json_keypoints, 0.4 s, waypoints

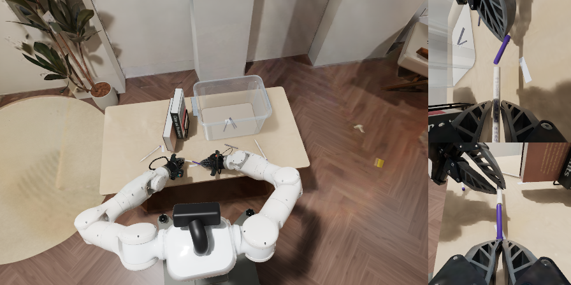R 461 0 43, 20 84 -50, 97 -24 -1, 6. L 478 104 64, 64 -48 -60, -62 14 -77, 9. Camera -114 -45 1360, 47 -2 -88, -6 -100 0
{"right": {"points": [437.0, -101.3, 103.1, 448.6, 2.8, 43.1, 474.2, -3.6, 42.8]}, "left": {"points": [401.4, 161.2, 136.6, 468.5, 105.7, 52.8, 486.7, 101.5, 75.2]}}

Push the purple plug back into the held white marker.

{"right": {"points": [438.3, -96.5, 102.4, 453.3, 6.7, 42.1, 472.7, 1.8, 41.9]}, "left": {"points": [401.4, 161.5, 136.6, 471.5, 105.5, 56.3, 484.0, 102.6, 71.7]}}
